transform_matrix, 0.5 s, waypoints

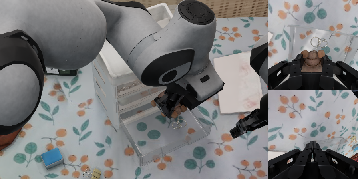R 405 -257 123, 11 48 -87, -49 79 37, 2. L 488 -123 107, 6 3 -100, -56 83 -1, 36. Camera -121 2 965, 61 -2 -79, -4 -100 0
right matrix: -0.863 -0.492 0.114 0.405 -0.386 0.788 0.480 -0.257 -0.326 0.370 -0.870 0.123; gripper: 0.002
left matrix: -0.823 -0.564 0.062 0.488 -0.564 0.826 0.027 -0.123 -0.067 -0.013 -0.998 0.107; gripper: 0.036

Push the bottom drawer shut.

right matrix: -0.853 -0.507 0.125 0.404 -0.394 0.782 0.482 -0.250 -0.342 0.362 -0.867 0.117; gripper: 0.000
left matrix: -0.827 -0.561 0.045 0.477 -0.561 0.828 0.020 -0.115 -0.048 -0.008 -0.999 0.111; gripper: 0.001
